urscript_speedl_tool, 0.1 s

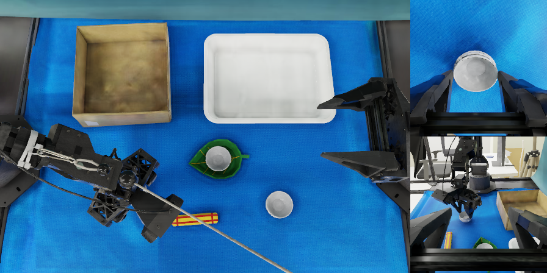R 186 515 162, -100 3 2, 2 3 100, 70. L -151 759 103, 0 100 0, -61 0 -80, 55. Camera 798, 0 96 28, 100 0 0

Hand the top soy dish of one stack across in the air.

speedl(in_tool([-0.021, 0.005, 0.061, 0.00, 0.00, 0.00]), a=5) # right
rq_move(1) # right
speedl(in_tool([0.003, -0.006, -0.100, 0.00, -0.01, 0.26]), a=5) # left
rq_move(202) # left
